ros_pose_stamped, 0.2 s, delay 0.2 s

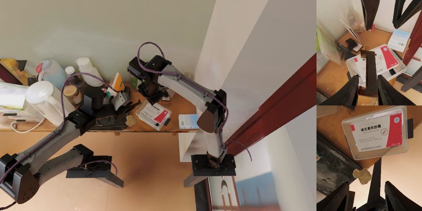R 242 3 239, 12 9 -99, -73 -66 -15, 42. L 220 93 218, 44 -77 -45, -88 -47 -5, 21. Camera -184 -23 922, 50 -1 -87, -1 -100 1
right_pose: {position: {x: 0.2416, y: 0.0033, z: 0.2385}, orientation: {x: -0.911, y: 0.405, z: -0.035, w: 0.065}}
right_gripper: {position: 0.0417}
left_pose: {position: {x: 0.2202, y: 0.0931, z: 0.2183}, orientation: {x: 0.725, y: -0.447, z: 0.461, w: 0.250}}
left_gripper: {position: 0.0209}

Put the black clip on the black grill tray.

right_pose: {position: {x: 0.2512, y: 0.0019, z: 0.2420}, orientation: {x: -0.950, y: 0.303, z: -0.042, w: 0.067}}
right_gripper: {position: 0.0423}
left_pose: {position: {x: 0.2273, y: 0.1487, z: 0.1876}, orientation: {x: 0.787, y: -0.384, z: 0.433, w: 0.214}}
left_gripper: {position: 0.0000}
